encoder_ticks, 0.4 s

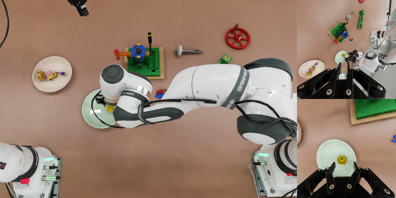R joints 67 45 4 -87 -2 141 77, 244 187 65, 2 16 -99, -11 -98 -16, 70. L joints -17 24 1 -73 -27 72 24, 503 251 379, -52 -30 -80, -51 -64 58, 25. Camera -66 13 1039, 33 1 -94, -2 -100 -2
2807,2555,2098,1061,2030,3648,2929,70,1849,2321,2065,1214,1743,2865,2326,25

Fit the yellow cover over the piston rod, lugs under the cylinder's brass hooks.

2807,2627,2102,1123,2033,3666,2926,69,1849,2321,2065,1214,1743,2865,2326,25
